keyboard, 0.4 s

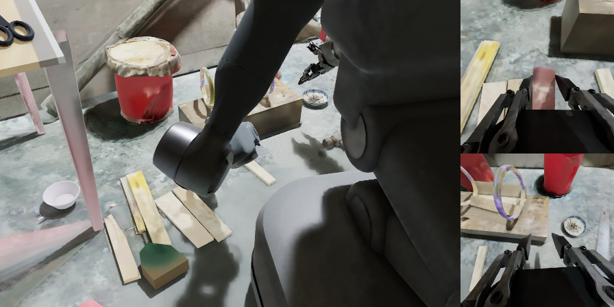R 254 733 1278, -38 79 48, 79 0 62, 44. L -89 860 982, -37 76 53, 82 0 58, 46. Camera 921, 0 64 77, 100 0 0

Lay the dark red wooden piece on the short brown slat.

L> d44 f2 w22 q2 x45
